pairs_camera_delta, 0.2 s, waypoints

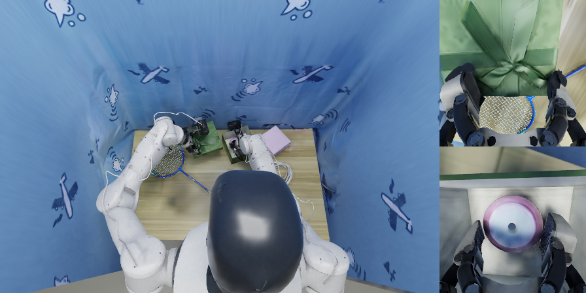R 93 -20 1327, -23 -4 97, 93 -29 21, 77. L -116 -11 1179, 41 20 89, 33 88 -35, 88. Camera 1244, -1 -38 -92

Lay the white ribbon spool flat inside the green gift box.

R: position x=-1 y=-14 z=-33 rotation rx=+0.0 ry=-0.2 rz=+0.0 grip=+10 | L: position x=+0 y=+0 z=+0 rotation rx=-0.1 ry=+0.3 rz=+0.0 grip=-41
